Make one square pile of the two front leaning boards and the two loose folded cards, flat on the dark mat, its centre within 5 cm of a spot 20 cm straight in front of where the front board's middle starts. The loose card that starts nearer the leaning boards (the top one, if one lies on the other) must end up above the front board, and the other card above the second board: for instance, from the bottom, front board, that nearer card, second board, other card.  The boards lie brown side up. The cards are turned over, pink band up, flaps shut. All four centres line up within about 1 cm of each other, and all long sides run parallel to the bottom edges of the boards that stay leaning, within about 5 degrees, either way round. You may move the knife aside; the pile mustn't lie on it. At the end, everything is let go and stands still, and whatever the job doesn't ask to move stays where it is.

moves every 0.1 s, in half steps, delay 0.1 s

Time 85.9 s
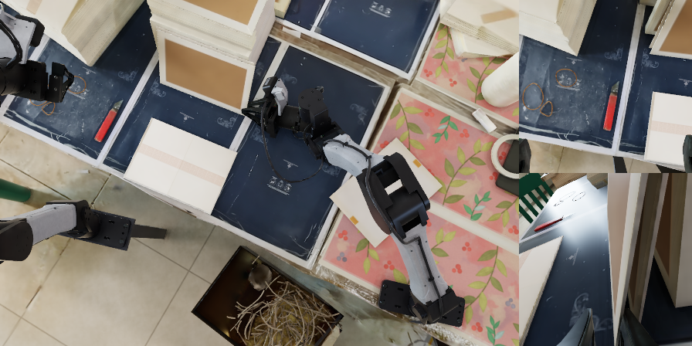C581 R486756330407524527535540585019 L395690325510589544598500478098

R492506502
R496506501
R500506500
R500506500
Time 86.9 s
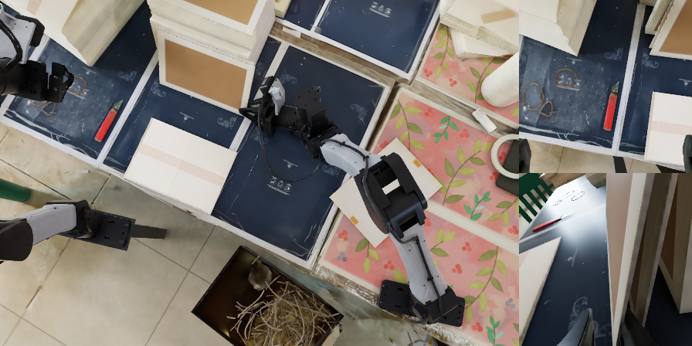C581 R485756330407524528535540584019 L395690325510589544598500478098

R500500500500500500480
R500500500500500500480
hold
hold
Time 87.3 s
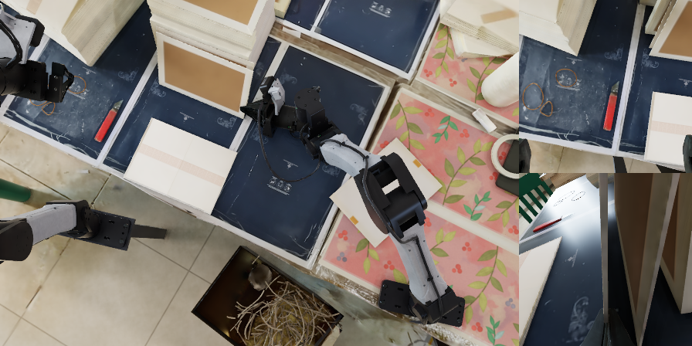C581 R485756330407524527535541584002 L395690325510589544598500478098

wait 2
R499492498
R498486494
R496466485498500501499
R492446473
R486432458487500504499
R484420444477502507499
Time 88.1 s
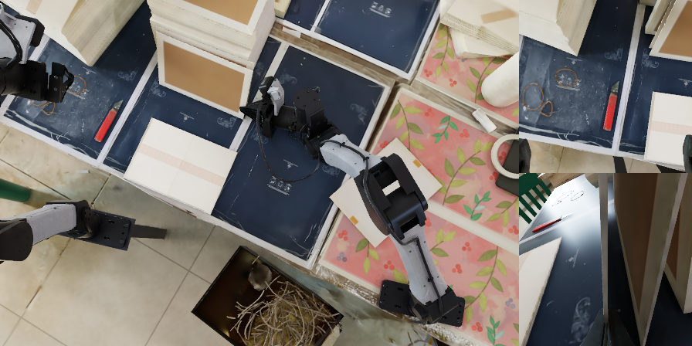C581 R484756329407526528537542583002 L395690325510589544598500478098

R482414439468504511499
R482408439462506513499
R484410438459506516499
R484414438457508517499
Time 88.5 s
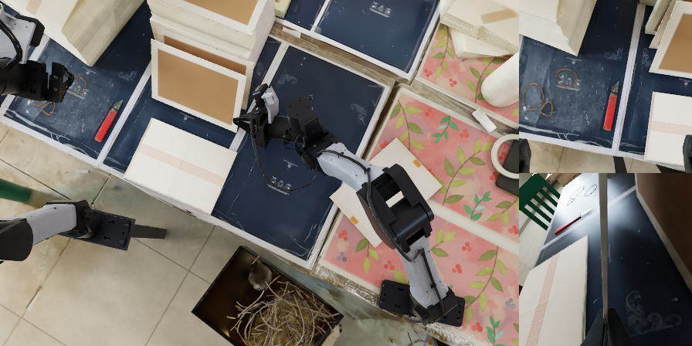C581 R481750319407529524537558573002 L395690325510589544598500478098

R485428434454508515498
R484438430452508514499
R484448423452508514499
R484456421453508516499
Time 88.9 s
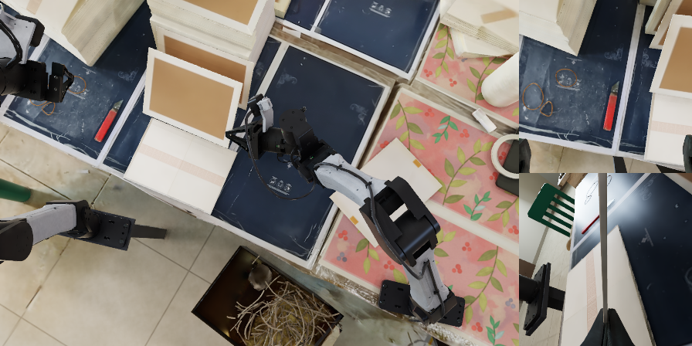C581 R476744307406530519535577553002 L395690325510589544598500478098

R481462420453508516499
R481466420453510516498
R481466420453510516499
R481464420453510516499
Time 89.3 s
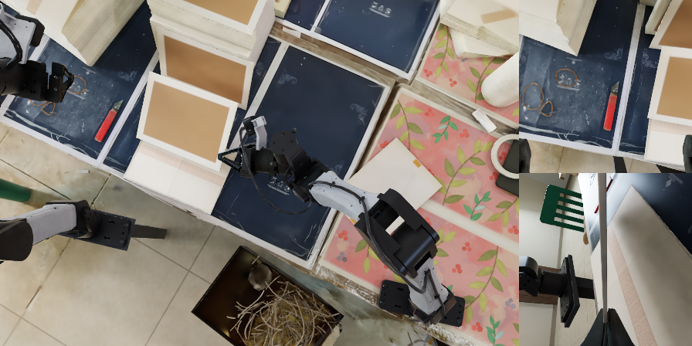C581 R472746293406531514533590529002 L395690325510589544598500478098

R483464428457510517499
R487462439461510515499
R490462451468510513499
R498460471480508510499
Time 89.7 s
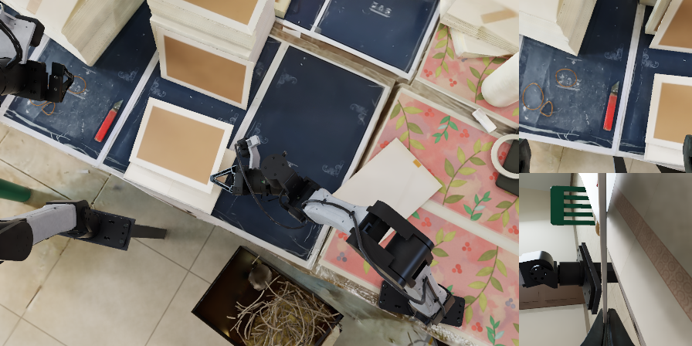C581 R467748282405529511530595507002 L395690325510589544598500478098

R501460475484506511499
R501462475486504510499
R500464473488504510499
R500464471490502509498
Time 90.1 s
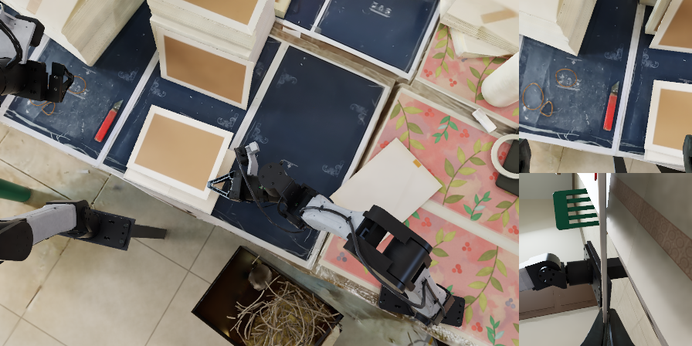C581 R466748279405529511529596498002 L395690325510589544598500478098

R502464472492502509498
R503466474492502509498
R504466476492500509499
R502466477494500508499
